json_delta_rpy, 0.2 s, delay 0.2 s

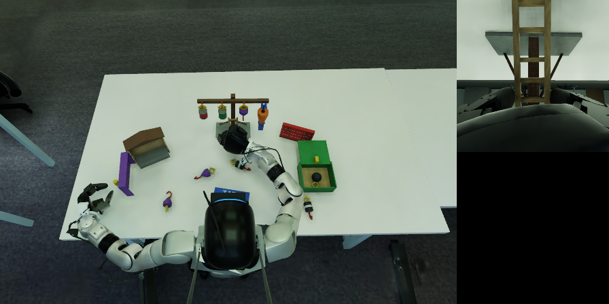R 446 -16 104, 83 -1 -56, 1 100 -1, 37, tips -30 64 129, -30 108 124, -56 44 53. L 222 441 81, 73 -68 -6, 68 73 -2, 29, tips 24 64 122, 29 104 124, 53 41 49. Camera -126 -10 995, 48 1 -88, 0 -100 -2

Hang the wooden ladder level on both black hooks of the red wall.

{"right": {"position": {"x": -4.9, "y": -0.7, "z": 1.0}, "grip": 0.26}, "left": {"grip": 0.36}}
